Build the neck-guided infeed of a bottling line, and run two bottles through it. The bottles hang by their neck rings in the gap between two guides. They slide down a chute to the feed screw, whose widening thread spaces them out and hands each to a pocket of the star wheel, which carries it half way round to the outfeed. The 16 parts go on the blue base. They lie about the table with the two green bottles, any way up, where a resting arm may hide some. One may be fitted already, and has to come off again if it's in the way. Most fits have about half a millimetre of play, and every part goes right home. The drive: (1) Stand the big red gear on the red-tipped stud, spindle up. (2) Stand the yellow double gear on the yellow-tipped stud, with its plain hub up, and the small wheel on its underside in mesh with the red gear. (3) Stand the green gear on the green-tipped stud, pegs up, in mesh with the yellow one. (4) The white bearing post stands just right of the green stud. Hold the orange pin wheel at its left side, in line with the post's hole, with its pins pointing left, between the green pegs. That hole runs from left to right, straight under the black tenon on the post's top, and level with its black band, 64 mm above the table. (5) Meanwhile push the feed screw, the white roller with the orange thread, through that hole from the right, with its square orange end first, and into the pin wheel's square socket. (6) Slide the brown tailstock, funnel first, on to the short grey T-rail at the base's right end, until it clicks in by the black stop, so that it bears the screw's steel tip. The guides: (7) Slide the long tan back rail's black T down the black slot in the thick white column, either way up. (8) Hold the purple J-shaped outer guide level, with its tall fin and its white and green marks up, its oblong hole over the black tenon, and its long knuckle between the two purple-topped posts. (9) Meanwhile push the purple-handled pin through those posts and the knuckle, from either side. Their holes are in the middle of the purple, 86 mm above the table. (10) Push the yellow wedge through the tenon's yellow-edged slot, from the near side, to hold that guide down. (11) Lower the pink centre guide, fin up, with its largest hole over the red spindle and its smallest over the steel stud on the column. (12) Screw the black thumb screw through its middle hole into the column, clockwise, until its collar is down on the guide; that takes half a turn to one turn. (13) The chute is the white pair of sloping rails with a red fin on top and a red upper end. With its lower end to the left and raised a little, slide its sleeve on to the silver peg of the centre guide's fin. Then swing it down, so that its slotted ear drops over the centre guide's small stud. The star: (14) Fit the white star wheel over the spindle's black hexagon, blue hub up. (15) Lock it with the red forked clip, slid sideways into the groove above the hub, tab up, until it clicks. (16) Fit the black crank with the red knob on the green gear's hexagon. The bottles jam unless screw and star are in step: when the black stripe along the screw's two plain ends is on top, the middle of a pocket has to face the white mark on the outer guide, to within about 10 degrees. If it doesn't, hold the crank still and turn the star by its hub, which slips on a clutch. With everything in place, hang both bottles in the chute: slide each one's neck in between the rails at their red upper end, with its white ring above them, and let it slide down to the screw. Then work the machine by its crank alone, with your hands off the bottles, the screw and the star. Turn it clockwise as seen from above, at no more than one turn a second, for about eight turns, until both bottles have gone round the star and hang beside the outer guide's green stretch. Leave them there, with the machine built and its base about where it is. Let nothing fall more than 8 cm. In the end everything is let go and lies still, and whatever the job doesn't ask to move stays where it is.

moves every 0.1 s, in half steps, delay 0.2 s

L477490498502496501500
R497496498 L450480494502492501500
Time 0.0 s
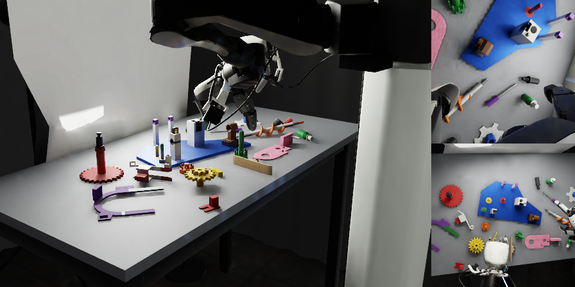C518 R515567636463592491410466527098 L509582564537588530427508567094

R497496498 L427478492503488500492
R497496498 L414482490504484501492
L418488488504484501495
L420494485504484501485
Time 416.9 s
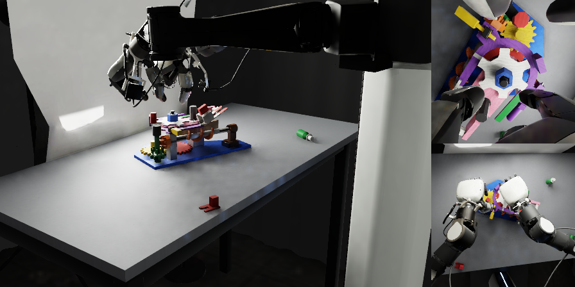C518 R465575607501600501406500534040 L455568587547575547416522549029

R500514500 L502520501500502503500
R499512502 L503518502
R500512500 L501518498
R500512500 L500514500
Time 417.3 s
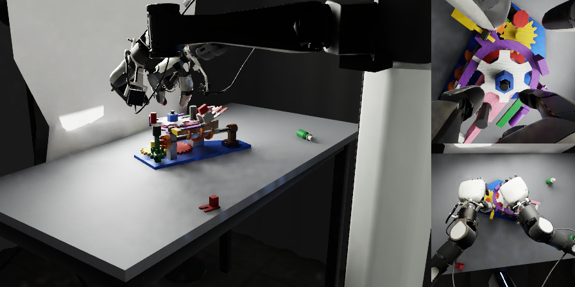C518 R466577607501600500407501535040 L455572588546575548415521548029

R500510500 L502514501
R500510500 L500512500
R500508500 L500512500
R501506498 L500508500
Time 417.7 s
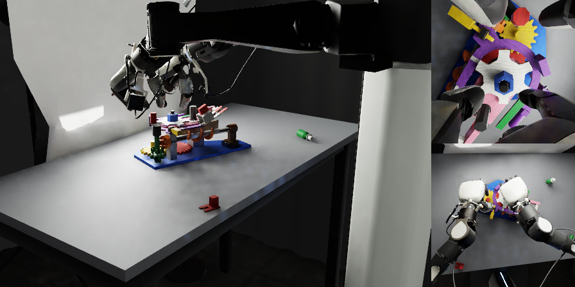C518 R466579607501600500407501536040 L455575588546575547415521549029

L500508500
L502504501
hold
hold
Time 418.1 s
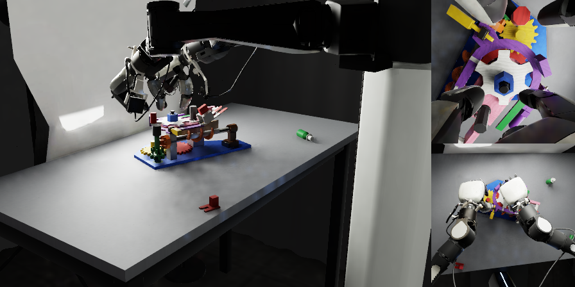C518 R466579607501600500407501536040 L455576588546575547415521549029

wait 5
R499514502 L500510500
R499522502 L500516500
R502522501 L500514500
R502518501 L498512499
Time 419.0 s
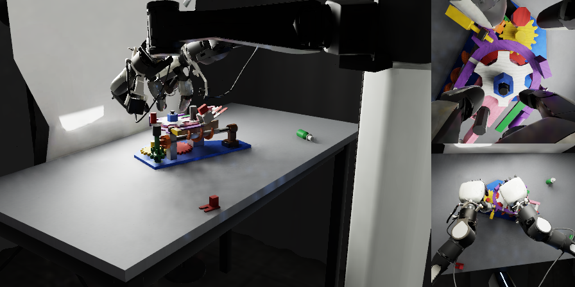C518 R465581607500600500407500535040 L456577588546575547415521549029

R499516502 L500512500
R497514500 L498510499
R500514500 L500510500
R500512500 L500510500
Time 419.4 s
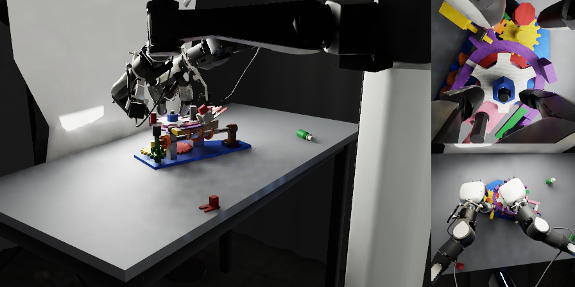C518 R465584607501600500406501535040 L456580588546575547415521549029

R500512500 L498510499
R499510502 L498508499
R499508502 L497506500
R499506502 L500504500
